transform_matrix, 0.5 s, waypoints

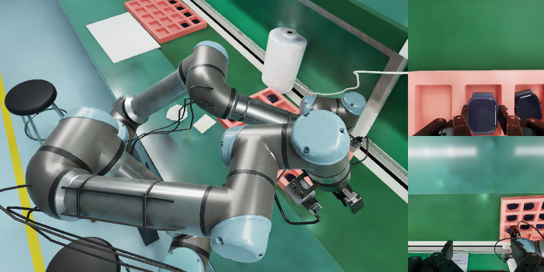R 370 -326 417, 48 -2 -88, 2 100 -2, 87. L 708 -122 38, -1 0 -100, -100 -6 1, 47. Camera -53 -460 1011, 32 54 -78, 86 -51 0
right matrix: -0.878 0.022 0.479 0.370 0.012 1.000 -0.025 -0.326 -0.479 -0.016 -0.878 0.417; gripper: 0.087
left matrix: 0.061 -0.998 -0.007 0.708 -0.998 -0.061 0.003 -0.122 -0.003 0.006 -1.000 0.038; gripper: 0.047

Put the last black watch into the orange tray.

left matrix: 0.061 -0.998 -0.005 0.708 -0.998 -0.061 0.002 -0.123 -0.002 0.005 -1.000 0.037; gripper: 0.062
